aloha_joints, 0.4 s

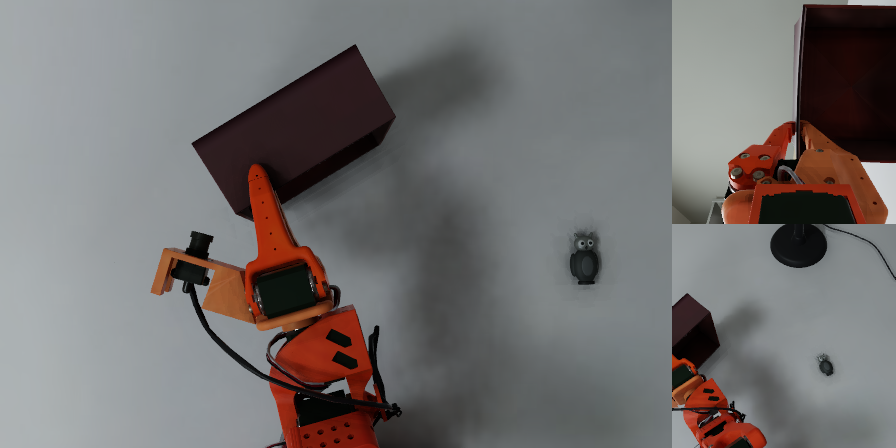R joints -17 -25 83 -59 3, 227 71 149, 95 31 1, 2 0 -100, 3. Camera 190 33 606, 2 -2 -100, 2 -100 2
[-0.296, -0.439, 1.456, -1.031, 0.056, 0.02]

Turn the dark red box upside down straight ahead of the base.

[-0.291, -0.375, 1.476, -1.116, 0.057, 0.00]
